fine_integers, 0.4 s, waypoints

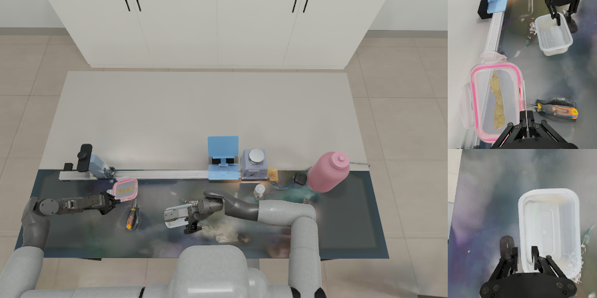R 276 139 46, -10 42 -90, 98 20 -1, 21. L 344 413 142, 25 -70 -66, -97 -16 -20, 2. Camera 68 -9 1262, 42 -1 -91, 0 -100 1
27590,13855,4575,-17487,-21382,-3868,2084,34431,41283,14180,18798,-17436,10209,200

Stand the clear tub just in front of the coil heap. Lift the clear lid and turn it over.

26678,10266,7083,-17401,-21398,-3985,4558,34466,41338,14176,18815,-17529,10121,0
